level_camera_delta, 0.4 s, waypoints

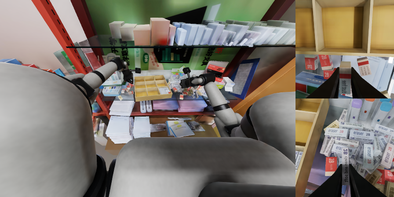R 280 416 563, -17 67 73, 96 -3 26, 10. L -135 417 590, 25 96 15, 13 12 -98, 16. Base. Camera 512, 0 72 69, 100 0 0

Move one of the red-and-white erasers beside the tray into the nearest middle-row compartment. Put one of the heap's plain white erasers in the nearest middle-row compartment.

R500498500501501499490 L501500498499499500484 B500500500
